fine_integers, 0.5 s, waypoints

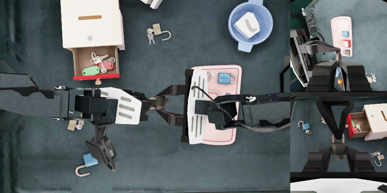R -32 -18 186, 5 71 -70, 100 -7 0, 31. L -31 12 208, -5 -71 -70, 16 69 -70, 3. Camera -2 16 869, -2 0 -100, -1 -100 0
-3228,-1843,18569,-18239,-17036,-7660,3051,-3140,1244,20783,2665,28735,-12007,343

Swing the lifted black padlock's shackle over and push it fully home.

-3263,-1884,18499,-18221,-17027,-7621,0,-3158,981,20043,2646,28727,-11940,3028
